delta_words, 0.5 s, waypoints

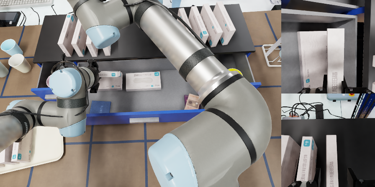R -179 536 568, -2 87 50, 100 1 2, 45. L -217 665 394, 0 83 56, 1 -56 83, 21. Camera 808, -5 91 41, 100 5 0

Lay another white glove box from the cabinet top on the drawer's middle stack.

R left 3 down 42 away 3 tipaway 0 close 1 L right 1 down 38 away 23 tipaway 1 ccw 2 close 11
